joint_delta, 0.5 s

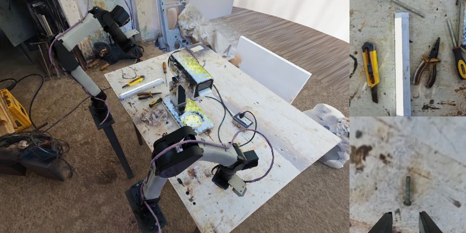R joints -17 108 70 -52 0 52, 315 -406 47, 0 0 -100, -93 -36 0, 20. L joints 14 75 91 -78 5 11, 279 363 307, 47 2 -88, 3 -100 -1, 90. Camera -10 -547 841, 34 55 -76, 85 -53 0

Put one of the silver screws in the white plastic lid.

R498520476541499496499
